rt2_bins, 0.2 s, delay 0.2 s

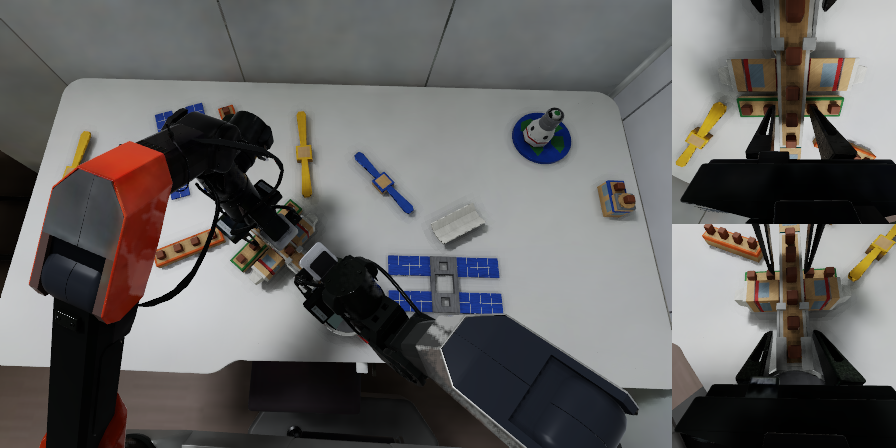R 308 76 41, 47 61 -63, 80 -61 1, 51. L 370 164 44, -17 -22 -96, -80 60 0, 43. Camera 178 23 690, 32 2 -95, 8 -100 0

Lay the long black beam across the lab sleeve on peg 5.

0 123 121 146 129 126 129 117 130 131 147 125 128 129 136
